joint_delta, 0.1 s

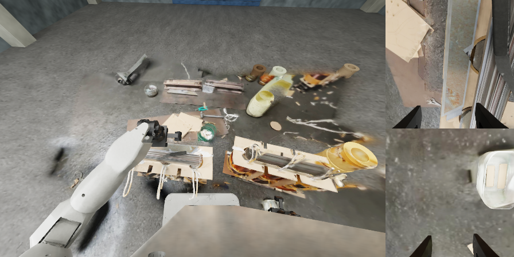R joints 50 -35 -3 90 -43 -33 -2, 78 -477 188, 14 0 -99, -14 -99 -2, 36. L joints 5 43 -22 -128 -61 38 99, 428 215 592, 25 -1 -97, -97 3 -25, 47. Torso joints -607. Base. Camera 161 59 1157, 51 0 -86, 0 -100 0

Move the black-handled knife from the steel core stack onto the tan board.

R500500500500500500500501 L556558436493562557501501 B500500500
